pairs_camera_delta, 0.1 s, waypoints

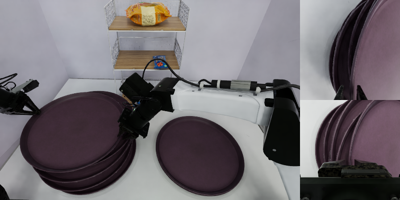R -97 122 529, -59 62 52, -79 -56 -23, 18. L -436 46 580, 50 48 72, 86 -19 -47, 17. Camera 589, 1 -75 -66

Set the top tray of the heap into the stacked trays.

R: position x=-2 y=-1 z=+2 rotation rx=+0.1 ry=+0.0 rz=-0.4 grip=-4 | L: position x=+2 y=-2 z=+0 rotation rx=+0.1 ry=-0.1 rz=+0.0 grip=-3
